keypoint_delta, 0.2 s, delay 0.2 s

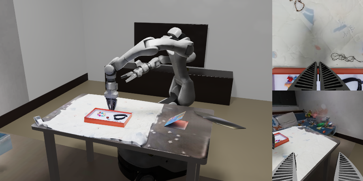R -105 651 2084, -86 37 -35, -37 1 93, 119. L -183 789 1707, 0 100 0, 97 0 -26, 5. Camera 808, 0 34 94, 100 0 0

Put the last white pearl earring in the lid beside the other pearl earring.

L501490502495500502505500499
